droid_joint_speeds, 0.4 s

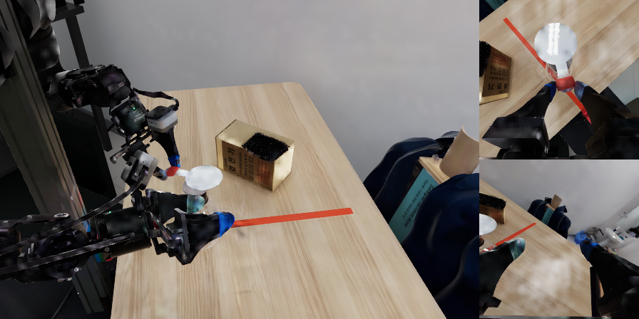R joints -34 30 14 116 0 14 6, 292 -202 260, 95 28 -14, 32 -83 47, 94. L joints 3 -20 38 125 -11 3 68, 223 -4 172, 48 -42 -77, -66 -75 0, 31. Camera 270 -573 646, 12 77 -62, 99 -15 0

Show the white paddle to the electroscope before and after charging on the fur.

[0.00, 0.00, 0.00, 0.00, 0.00, 0.00, 0.00, 0.00, -0.03, -0.12, -0.43, -0.02, -0.24, 0.08, 0.02, 0.84]
